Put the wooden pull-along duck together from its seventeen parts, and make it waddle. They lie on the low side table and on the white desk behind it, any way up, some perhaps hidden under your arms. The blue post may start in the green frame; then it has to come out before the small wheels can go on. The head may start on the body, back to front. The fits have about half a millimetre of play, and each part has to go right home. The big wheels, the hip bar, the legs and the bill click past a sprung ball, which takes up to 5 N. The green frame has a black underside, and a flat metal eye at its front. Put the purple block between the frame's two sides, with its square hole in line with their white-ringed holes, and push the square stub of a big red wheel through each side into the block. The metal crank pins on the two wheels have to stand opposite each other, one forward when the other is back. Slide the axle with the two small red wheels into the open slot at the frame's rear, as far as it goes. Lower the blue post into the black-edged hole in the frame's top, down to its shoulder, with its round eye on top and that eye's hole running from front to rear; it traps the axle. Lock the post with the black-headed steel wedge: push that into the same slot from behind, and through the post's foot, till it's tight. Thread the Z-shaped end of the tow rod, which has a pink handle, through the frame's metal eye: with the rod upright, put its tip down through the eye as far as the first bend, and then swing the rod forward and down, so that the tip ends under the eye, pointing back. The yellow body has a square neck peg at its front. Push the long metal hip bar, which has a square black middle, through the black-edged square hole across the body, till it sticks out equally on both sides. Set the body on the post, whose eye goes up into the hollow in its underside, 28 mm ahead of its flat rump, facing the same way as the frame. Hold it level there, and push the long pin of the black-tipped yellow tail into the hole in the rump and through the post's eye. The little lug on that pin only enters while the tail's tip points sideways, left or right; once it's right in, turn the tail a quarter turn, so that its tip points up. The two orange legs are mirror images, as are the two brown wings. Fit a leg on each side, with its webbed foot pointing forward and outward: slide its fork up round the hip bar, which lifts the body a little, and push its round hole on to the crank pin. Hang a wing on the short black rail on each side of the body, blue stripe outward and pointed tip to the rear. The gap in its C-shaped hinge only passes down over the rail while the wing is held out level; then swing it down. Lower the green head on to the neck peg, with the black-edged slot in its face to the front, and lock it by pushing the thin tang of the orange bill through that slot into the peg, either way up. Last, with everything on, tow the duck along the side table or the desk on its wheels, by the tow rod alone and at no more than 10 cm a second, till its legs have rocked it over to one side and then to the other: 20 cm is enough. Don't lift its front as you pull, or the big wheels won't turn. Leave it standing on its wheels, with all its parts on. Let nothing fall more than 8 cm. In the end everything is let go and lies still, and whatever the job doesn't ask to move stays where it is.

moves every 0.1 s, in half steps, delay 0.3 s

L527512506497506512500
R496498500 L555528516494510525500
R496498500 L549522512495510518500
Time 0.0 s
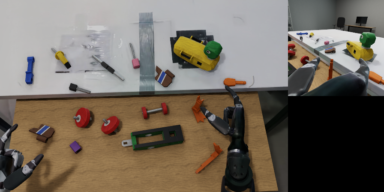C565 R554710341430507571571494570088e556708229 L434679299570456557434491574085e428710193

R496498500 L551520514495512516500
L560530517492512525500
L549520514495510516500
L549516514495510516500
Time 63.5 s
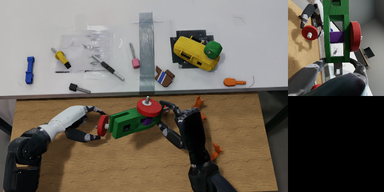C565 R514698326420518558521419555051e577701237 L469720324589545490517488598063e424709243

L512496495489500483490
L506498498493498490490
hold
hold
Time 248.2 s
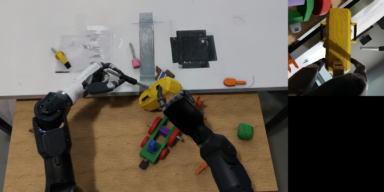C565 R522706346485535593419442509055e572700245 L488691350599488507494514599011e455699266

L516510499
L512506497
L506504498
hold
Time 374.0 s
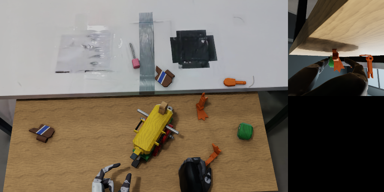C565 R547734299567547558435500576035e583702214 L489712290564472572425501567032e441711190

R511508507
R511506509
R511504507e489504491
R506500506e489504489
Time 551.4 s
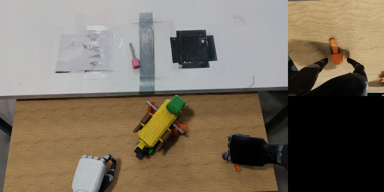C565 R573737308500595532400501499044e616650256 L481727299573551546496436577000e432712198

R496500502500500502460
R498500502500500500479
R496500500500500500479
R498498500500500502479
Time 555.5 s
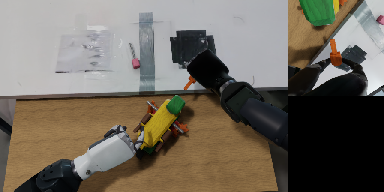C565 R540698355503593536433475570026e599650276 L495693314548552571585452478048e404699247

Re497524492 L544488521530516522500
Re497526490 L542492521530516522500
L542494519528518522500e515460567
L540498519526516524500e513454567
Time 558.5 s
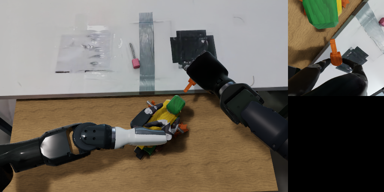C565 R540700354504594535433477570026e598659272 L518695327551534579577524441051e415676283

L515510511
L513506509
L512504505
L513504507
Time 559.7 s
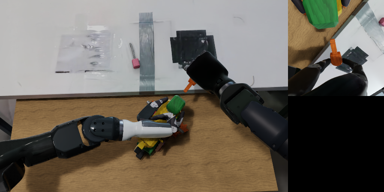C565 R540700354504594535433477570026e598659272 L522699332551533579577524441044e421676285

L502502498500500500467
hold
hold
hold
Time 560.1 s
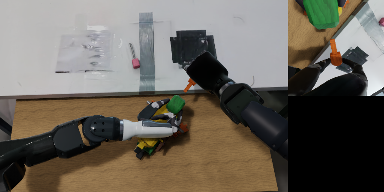C565 R540700354504594535433477570026e598659272 L522699332551533579577524440037e421676285

hold
R496500494498502498490
R493502488
R489500489498502498490
R491500489498502496490
R493500487
R491500487498500496490e494518494
R495500492e494518494
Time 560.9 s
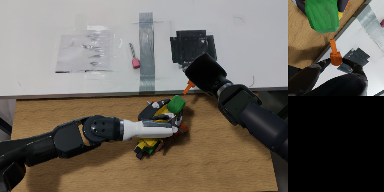C565 R539700353506594533433479572026e598659272 L523699332551533579577524440037e421676285

R494502494
R498502498
R498500498
hold
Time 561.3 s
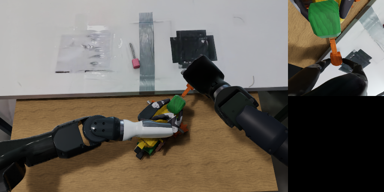C565 R539700351509595532433482572026e597661272 L523699332551533579577524440037e421676285

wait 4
R498500496
R495502490
R495502490
R495502492
R495502492e491524493
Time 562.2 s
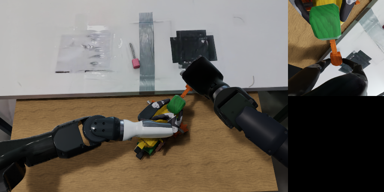C565 R538700350508595531433482572026e597662272 L523699332551533579577524440037e421676285

R493502490e489528491
R489504487
R493506490
R496504496
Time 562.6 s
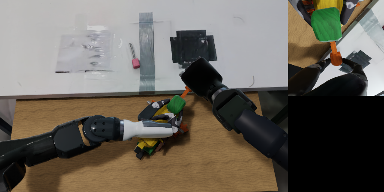C565 R537700349509594532433482572026e596663271 L523699332551533579577524440037e421676285

R496504496
R498502496
R498504496
R498502498
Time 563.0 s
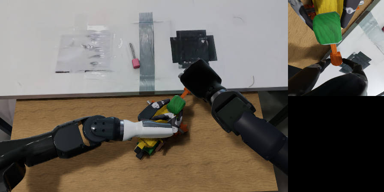C565 R537700348508594532433482572026e596665270 L523699332551533579577524440037e421676285

hold
R496500496
R495500492
R493502490498500500490
R493502490e492520495
R498502494e492518495
R496504494
R498502498
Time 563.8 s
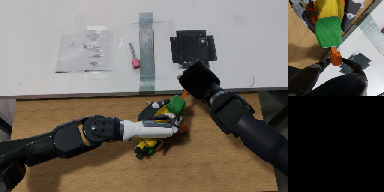C565 R536700347509594532433482572026e596666270 L523699332551533579577524440037e421676285

hold
hold
R498502496
R495502492
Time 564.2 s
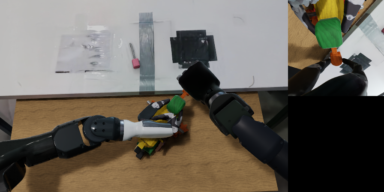C565 R535700346508595531434482573026e595668269 L523699332551533579577524440037e421676285

R491502489
R491502489
R489502489e487520493
R487500487e485524493
R485502489
R485502491
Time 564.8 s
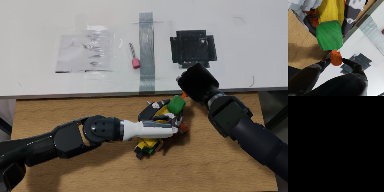C565 R535700345509594531434482573026e595669269 L523699332552533579576524440037e421676285

R485500491
R485500491
R485500493
R487500493
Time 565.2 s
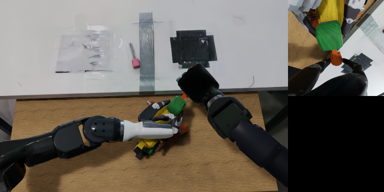C565 R535700345510594531435482574026e593671268 L523699332552533579576524440037e421676285

R490500495
R492500495
R494500496
R496500498
hold
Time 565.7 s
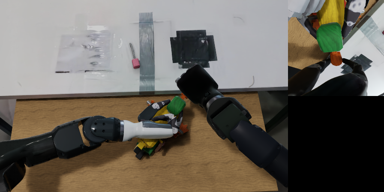C565 R534700344510595531434483574026e593672268 L523699332552533579576524440037e421676285

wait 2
R496500496
R493498492502500502490
R491500491
R491500489
R497500492e489522489
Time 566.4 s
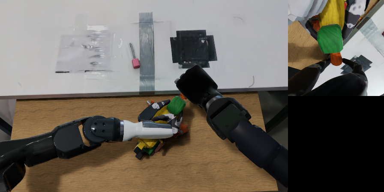C565 R534700344509595531434482573026e593672268 L523699332552533579576524440037e421676285

R500500496e487524489
R498502494
R495500492
R495500492
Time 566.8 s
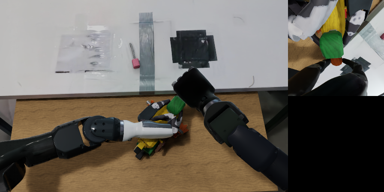C565 R532700342509594532434482573026e592674267 L523699332552533579576524440037e421676285

R496500494
R496502496
R496502496
R494500496
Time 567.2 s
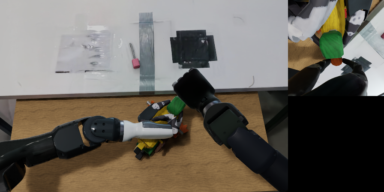C565 R532700341509594532434482573026e591676266 L523699331552533579576524440037e421676285

R494500496
R496500496
R496502496
R496500496
R494500496
R496500496
R496500496
R496500496
R493502492
R491502491
R491502491
R491502493 L498500504
R491502493 L498502504
R491502493 L498502504
R491502493 L498502504
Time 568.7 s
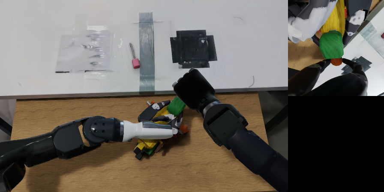C565 R532700341509594532435482574026e591676266 L523699331552533579576524439037e421676285

R491502493 L498502504
R491502493 L498502504
R491502493 L498502504
R491502493 L498502504
R491502493 L498502504
R491502493 L498500504
R492502495 L498500504
R491502493 L498502504
R496500500 L498502504
R500498506 L498502504
R500498506500498502517 L498502504
R500498504500498500517
R502500502500500500514
R515498509502504498505
R517498509502506498500
R517498509502506498500
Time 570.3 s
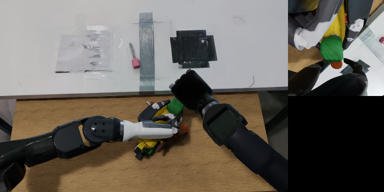C565 R530701340507595531433482572032e591676266 L523699332552533579576524440037e421676285

R515498509
R516484505
R516470501
R514458501e504494504
R516454503e502492504
R514456503
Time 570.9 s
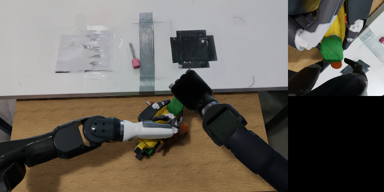C565 R530700339507595531433482572033e591676266 L523699332552533579576524440037e421676285

R512458499
R512470503
R513484507
R512496505
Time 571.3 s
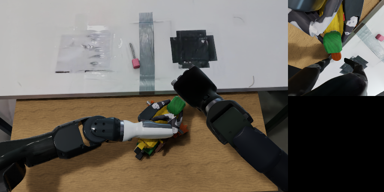C565 R531693339507595531433482572033e592674267 L523699332552533579576524440037e421676285

R510498503
R510498503
R510498503
R508498503
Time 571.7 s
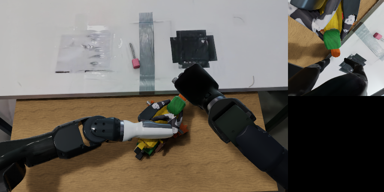C565 R531690339507595531433481572033e592673268 L523699332552533579576524440037e421676285

R506498504
hold
hold
hold
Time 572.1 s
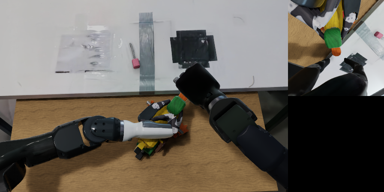C565 R532690339507595531433481572033e593673268 L523699332552533579576524440037e421676285

hold
L500500500500500500520
L500500500500500500520
L500500500500500500516
L500498500500500500506
hold
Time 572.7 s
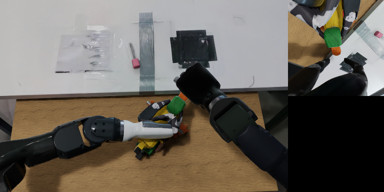C565 R532689339507595531433481572033e593672268 L523699332552533579576524440041e421676285

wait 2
L489488485
L476478470
L467474460496498498500
L461476461494496498500
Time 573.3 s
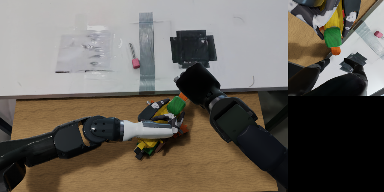C565 R532689339507595532433481572033e593672268 L523699332552533579577524440047e421676285

L460488473485492493500
L461498485477490486500
L459508493471486484500
Re494510496 L455512493469484482500
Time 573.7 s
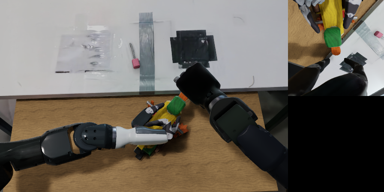C565 R532689339507595532433481572033e593672268 L518693325551533579578521441047e414675283

Re494512496 L453508490469486482500
L451510488466486481500
R498506496 L449508490468484480500
R498504498 L449510488468484480500
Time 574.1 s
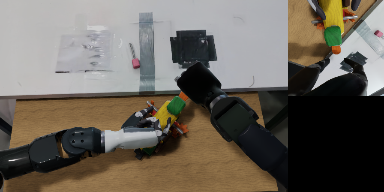C565 R533689340508595532434481572033e593672268 L511693324548543576584501446047e408677278

L449510484468486480500
L449512484468486480500
R500502494493494511505 L451512484468486480496
R497502490486488521505 L453512484468486480500
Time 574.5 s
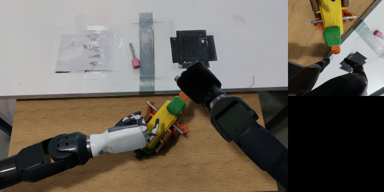C565 R533689339507595532434481572033e592673267 L502694322548553570587478457047e402680271

R502500494484488523508 L454512481468486480500
R508496497486490523507 L456514481468488478500
R506496496486490523508 L458516481470488478493
R506496496484490523506 L462518481470488478493
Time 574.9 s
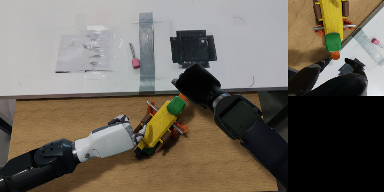C565 R530690337497597525431480569036e593673267 L494695319551560562586457471047e396682263

R506498496484488523507 L466520481470488476491
R504496498484488525506 L471520482470488476494
R502494498484490525508e518478503 L473524486468488476492
R500492498486490525506e517474507 L475526488470488476495
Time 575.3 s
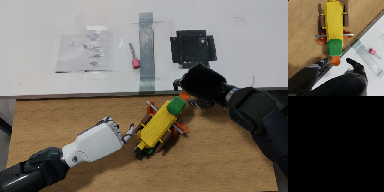C565 R530689335479597512428476565043e595672265 L487697316556564553579440489041e392684256

R504498498486488521508 L475528490470486478492
R502496498484488521506 L477532490470486476494
R502498502491494513500 L477534490470488476492
R502498506 L477538492470488476495
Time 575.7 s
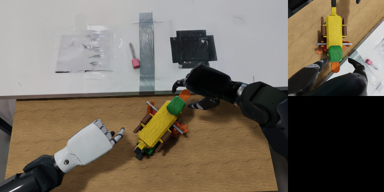C565 R529689333461592498427470561049e598670265 L483700314563564544568427508030e391687249

R498496502e512478505 L475540492468488478492e508526453
R496496502e516474505 L475540490468488478494e508526451
L473542488468486478493
R504494504 L471546488468488478500
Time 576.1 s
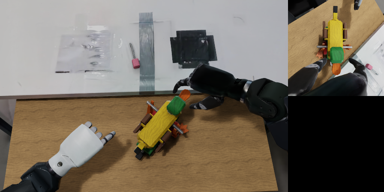C565 R529689333454588491427468560052e598669266 L479705313569562537554421529020e390690242

R502496502 L465544491468488478500
L461546491468486480500
Re512478505 L457544489468486480493
Re512476505 L455544489468488478493
